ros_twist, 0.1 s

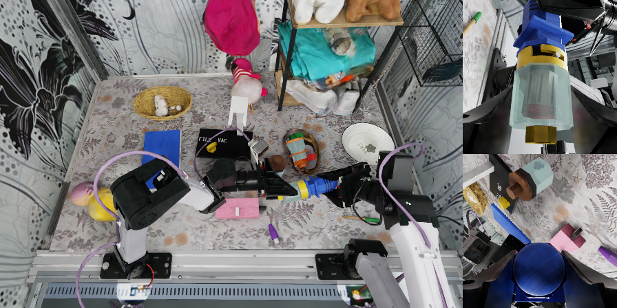R 193 -222 157, 60 37 -71, -69 -22 -69, 42. L 169 -130 154, 2 -100 6, -23 5 97, 49. Camera -117 6 852, 50 3 -86, 1 -100 -3

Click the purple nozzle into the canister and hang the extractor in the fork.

right_twist: {linear: {x: 0.001, y: 0.001, z: 0.005}, angular: {x: 0.04, y: -0.16, z: 0.01}}
right_gripper: {position: 0.000}
left_twist: {linear: {x: -0.001, y: 0.000, z: 0.003}, angular: {x: -0.02, y: 0.08, z: 0.00}}
left_gripper: {position: 0.006}
